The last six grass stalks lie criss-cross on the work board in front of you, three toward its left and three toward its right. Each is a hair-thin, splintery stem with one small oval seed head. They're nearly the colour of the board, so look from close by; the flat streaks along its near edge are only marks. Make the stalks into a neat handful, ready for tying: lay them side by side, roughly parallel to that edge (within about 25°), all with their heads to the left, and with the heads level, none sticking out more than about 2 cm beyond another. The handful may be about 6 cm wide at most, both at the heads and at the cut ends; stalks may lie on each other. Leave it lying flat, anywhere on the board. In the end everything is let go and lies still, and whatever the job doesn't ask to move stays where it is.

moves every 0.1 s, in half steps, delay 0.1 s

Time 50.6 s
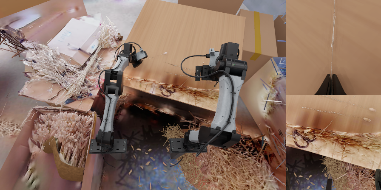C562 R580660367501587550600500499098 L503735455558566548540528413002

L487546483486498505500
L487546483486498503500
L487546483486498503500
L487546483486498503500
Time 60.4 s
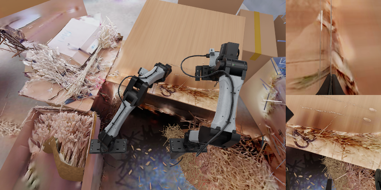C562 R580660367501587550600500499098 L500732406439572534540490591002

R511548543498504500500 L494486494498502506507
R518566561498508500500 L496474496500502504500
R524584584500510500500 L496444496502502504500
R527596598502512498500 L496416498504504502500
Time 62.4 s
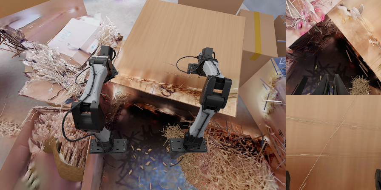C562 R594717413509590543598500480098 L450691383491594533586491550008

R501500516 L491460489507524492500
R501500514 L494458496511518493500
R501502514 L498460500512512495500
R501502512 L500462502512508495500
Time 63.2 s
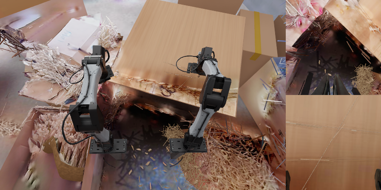C562 R594717415510590543598499480098 L449689381498595532591489540008

L498468506514500499500
L498468506514500499500
L498468506512500497500
L498468506512500497500
L500468506512500497500
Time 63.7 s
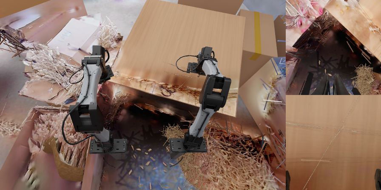C562 R594717415510589544598499479098 L449689381498595532591489540008

L498468506512500499500
L497468508514500499500
L497468508514500497500
L499468508514500497500
L497468508514500497500
L497468508514500499500
L497468508514500499500
L497468508514500499500
L497468508514500497500
L499468508514500497500
L497470508512500497500
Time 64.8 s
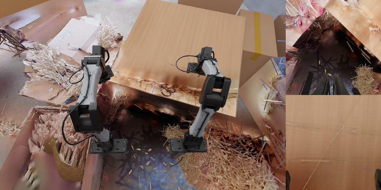C562 R594717415510589544598499479098 L449688380498595532591488540008

L497474510510500499500
L497476510510500499500
L497478508510500499500
L497480508508500499500
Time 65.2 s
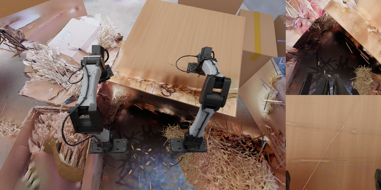C562 R594717415510589544598499479098 L449688381498594533591488540008

L497480508508500499500
R504502500498508502460 L497480508508500499500
R506504500498516502460 L497480508508500499500
R512510497494534502460 L497482508508500499500
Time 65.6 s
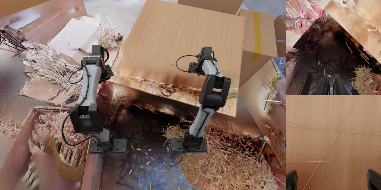C562 R594717416511589544597499477060 L449687381498594534591488540008

R517516491490548503464 L498484506508500499500
R523520488490564503473 L500488504506500500500
R529524482490576503490 L500490504506502500500
R534524476490586499500 L500490504
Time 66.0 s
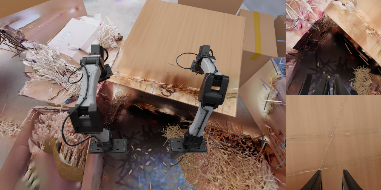C562 R596718418520590539588500453025 L449686381498594535591487540008

R536524474492590497500 L502490504
R538524473496592494500 L500490504
R538522469499592490500 L500490504
R540522467503592486500 L500490504
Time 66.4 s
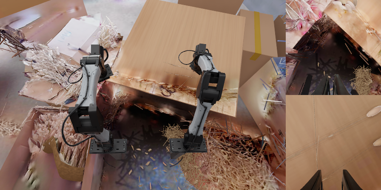C562 R601721419535590527562500421025 L449686381498594535591487540008

R540520467505590484500 L500490504
R541518465509590481500 L500490504
R543516465512588477500 L500490504
R541514465512582475500 L500492504
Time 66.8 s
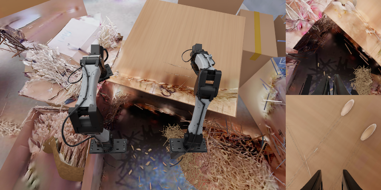C562 R605724419549585516524504403025 L449686381498594535591487539008

R539512465512574473500 L500494504
R533508464510562475500 L500494504
R529504464508552476500 L500494504
R524500466503540480500 L500494504
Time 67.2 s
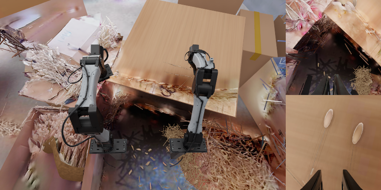C562 R609727418560579507493514401025 L449686381498594535591487539008

R520500467499532482500 L500494504
R516500469495524486500 L500496504
R512502469493518487500 L500498504
R510502469491510489500
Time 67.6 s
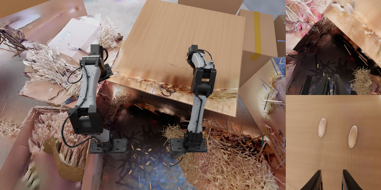C562 R611726418565576503481520404025 L449685382498593537591486539008

R508502470489506491500
R508502470486504493500
R508502470484502493500
R506502472484502493500
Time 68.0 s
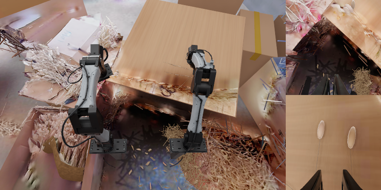C562 R611726418565576503479522405025 L449685382498593537591486539008

R506502472484502493500
R506504472484500495500
R506504472484500495500
R508504472484500495500
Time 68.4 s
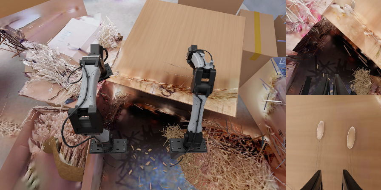C562 R611726417566575502479521405025 L449685382498593537591486539008

R508504472484500495500
R508504472484500495500
R508504472484500495500
R506504472486500495500
R506504472486500495500
R506504474486500495500
R506502476486500495500
R506502476486500495500
R506502476488500495500
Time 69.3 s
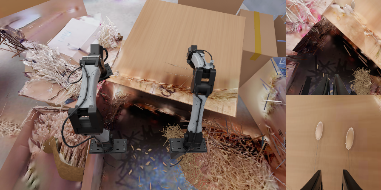C562 R611726417566575501479521404025 L449685382498593537591486539008

R506502478488500495500
R506502478488500495500
R505502480488500495500
R505502480488500495500
R505504480488500497500
R505504480488500497500
R505504480488500497500
R506508476488500497500
R506512472486500497500
R506514472486500497500
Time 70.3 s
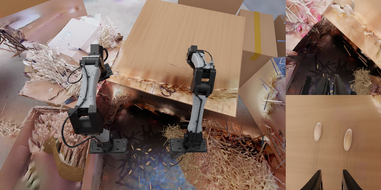C562 R611726416566575500479519404025 L449685382498593537591486539008

R506518470484500497500
R506518472484500497500
R506520472484500497500
R506524472484500499500
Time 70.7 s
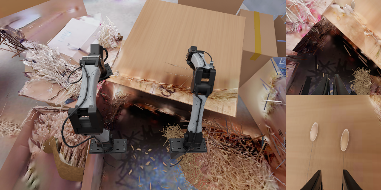C562 R611728415566575499479517404025 L449685382498593537591486539008

R506528472484500499500
R506526472484500499500
R506526472484500499500
R506526474484500499500
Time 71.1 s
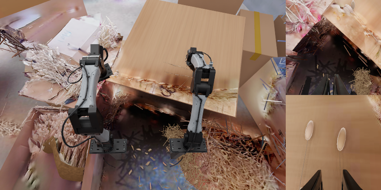C562 R611730414566575497479515403025 L449685382498593537591486539008

R506524476484500499500
R506526474484500499500
R506524476484500499500
R506518478486500499500
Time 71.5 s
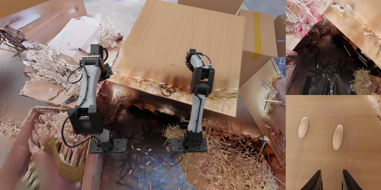C562 R611733413566575495479512403025 L449685382498593537591486539008

R506520476486500499500
R506520478488500499500
R506518478488500497500
R506522478486500499500
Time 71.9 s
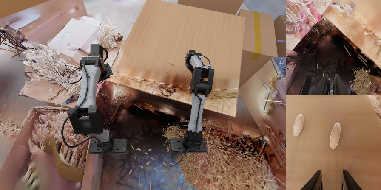C562 R611735413566575493479510403025 L449685382498593537591486539008

R506526476486500499500
R506524476486500499500
R504526476486500499500
R504532474484500501500
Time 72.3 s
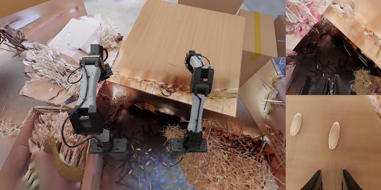C562 R611736412567574493479509403025 L449685382498593537591486539008

R500500500500500500500
R500500500
hold
hold
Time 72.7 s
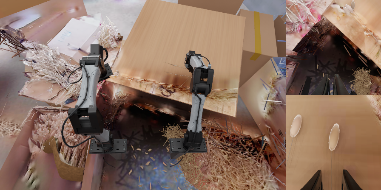C562 R612736412567573492479509403025 L449685382498593537591486539008

R500502500500500500493
R500502500500500500493
R500502498500500500487
R498502498498500502489
R498502496498500502491
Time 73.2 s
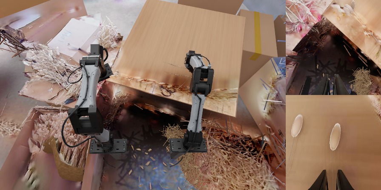C562 R612736413567573493479510403007 L449685382498593537591486539008

R498502496498500502495
R498502496
R498502496
R498502496
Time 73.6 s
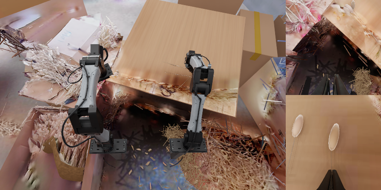C562 R612735413568573493479510403001 L449685382498593537591486539008

R498502496
R498492494
R498480494
R496452494
R492426495
R486414495
R478412492
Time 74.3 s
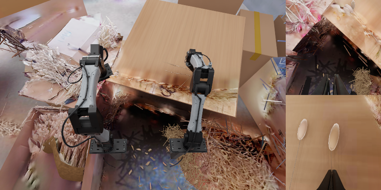C562 R612730414567573493479510403001 L449685382498593537591486539008

R475424488
R475432486
R483448485
R491458487
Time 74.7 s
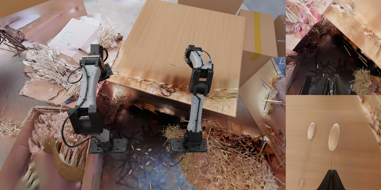C562 R608724414567573492480508402001 L449685382498593537591486539008

R495464490
R497466492
R496468494
R496468496
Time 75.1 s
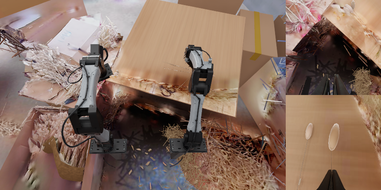C562 R608723413567573491480507402001 L449685382498593537591486539008

R496468496
R496468496
R496468496
R496468496
R496468498
R498468498
R498468498
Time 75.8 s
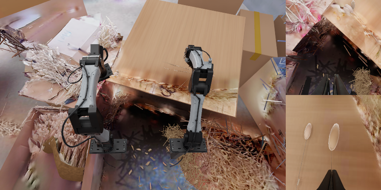C562 R608723412567573490479506402001 L449685382498593537591486539008

R498468500506500500499
R498468500506500500499
R498468500506500500499
R498468500506500500499
R498468500506500500499
R498472500
R498482498
R498496498
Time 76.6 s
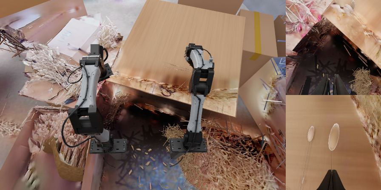C562 R608719413567574493479509403001 L449685382498593537591486539008

R498504498
R498508498
R498508498
R498508498
R482508499498492500499
R468508500498482500499
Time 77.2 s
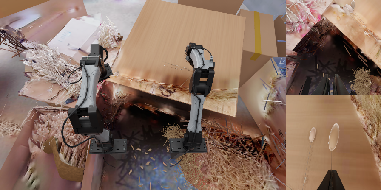C562 R608718412567574493479509403001 L449685382498593537591486539008

R438508504498462500499
R415506514500446500499
R390506526502430500499
R377506538504418500499
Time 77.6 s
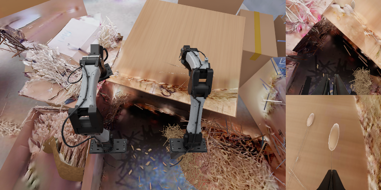C562 R595718410567574505502505400001 L449685382498593537591486539008

R369510539504412500499
R369510541504410500499
R367508543504408500499
R365508545504408498499
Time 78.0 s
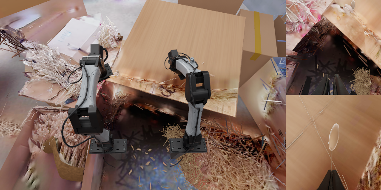C562 R574718411558575532545504411001 L449685382498593537591486539008

R361506542504406498499
R357506538506406498499
R355504536506406498499
R353502536506404498499
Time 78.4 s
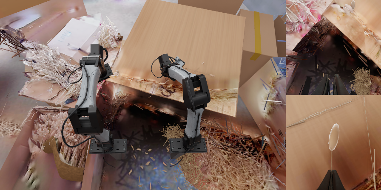C562 R552719413538576553580502440001 L449685382498593537591486539008

R351500536508404501499
R349500532508404501499
R346498527508402501499
R344498525508402501499
